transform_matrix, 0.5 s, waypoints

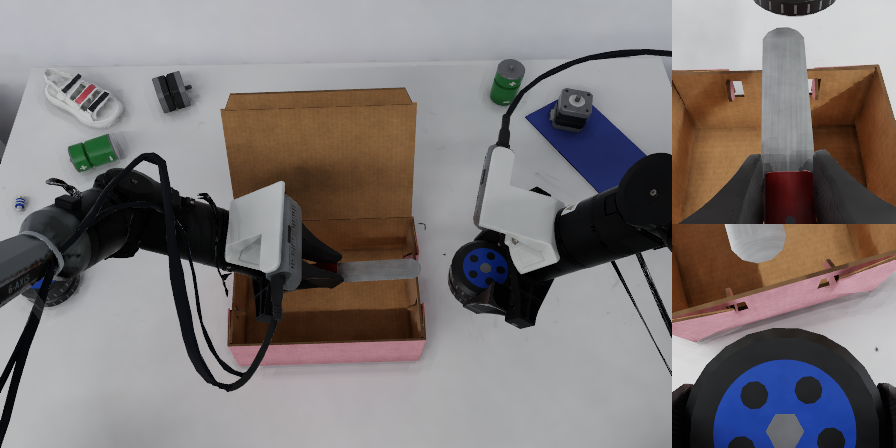R 276 -142 119, 13 48 -87, 96 -26 0, 70. L 282 26 121, 1 -82 -57, -100 -3 2, 20. Camera 5 1 706, 49 2 -87, 1 -100 -2
right matrix: 0.227 0.964 0.135 0.276 0.837 -0.264 0.479 -0.142 0.497 0.004 -0.868 0.119; gripper: 0.070
left matrix: 0.034 -0.999 0.014 0.282 -0.565 -0.031 -0.824 0.026 0.824 0.020 -0.566 0.121; gripper: 0.020

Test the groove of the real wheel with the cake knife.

right matrix: 0.323 0.925 0.199 0.337 0.802 -0.379 0.462 -0.184 0.502 0.010 -0.865 0.089; gripper: 0.028
left matrix: 0.012 -1.000 -0.002 0.275 -0.566 -0.005 -0.825 0.031 0.824 0.011 -0.566 0.120; gripper: 0.000
